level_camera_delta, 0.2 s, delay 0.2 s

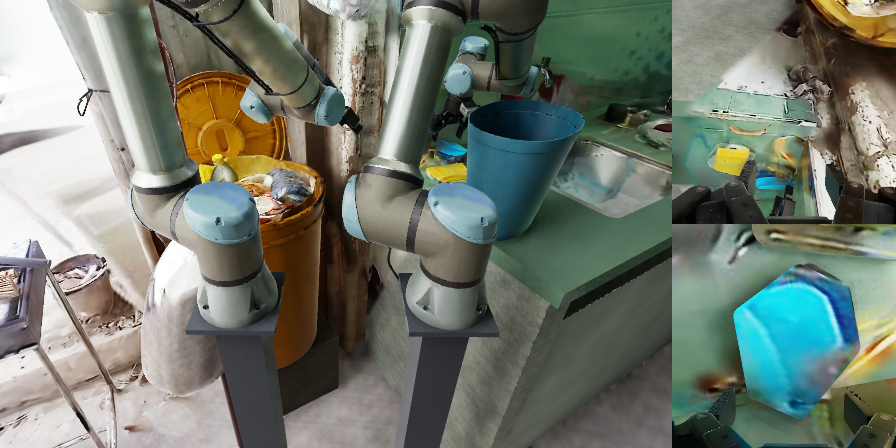R 365 519 1271, -7 97 22, -95 0 -30, 87. L 37 383 1031, 53 74 40, -58 -3 81, 61. Camera 576, 0 56 83, 100 0 0

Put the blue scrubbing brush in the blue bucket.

R499508500500500500501 L531492500501503493501
